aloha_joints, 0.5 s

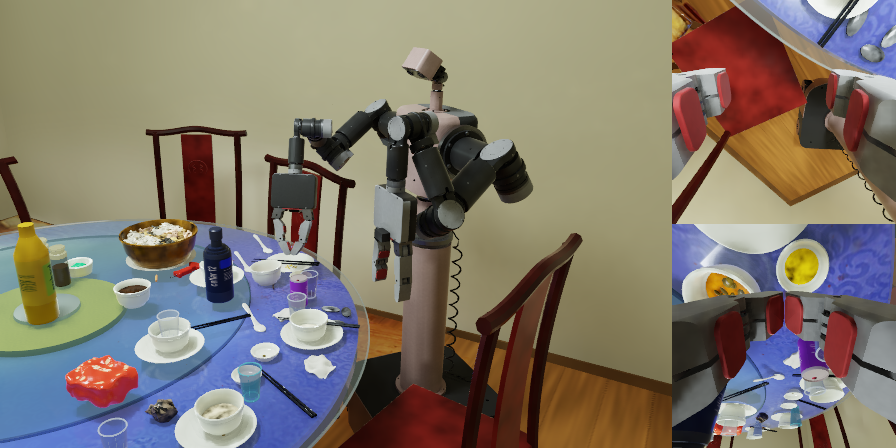R joints -32 107 -147 69 41 -91 7, 481 -38 97, 16 32 -93, -85 52 3, 12. L joints -148 -72 115 -115 -72 147 -72, 344 424 169, 1 -1 -100, 3 -100 1, 106. Camera 951 1677 850, -32 -88 -34, -94 34 0
[-2.581, -1.259, 2.016, -2.013, -1.249, 2.561, -1.260, 1.00, -0.557, 1.876, -2.560, 1.206, 0.709, -1.595, 0.117, 0.12]

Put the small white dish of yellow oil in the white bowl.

[-2.581, -1.259, 2.016, -2.013, -1.249, 2.561, -1.260, 1.00, -0.574, 1.882, -2.588, 1.228, 0.735, -1.607, 0.031, 0.11]
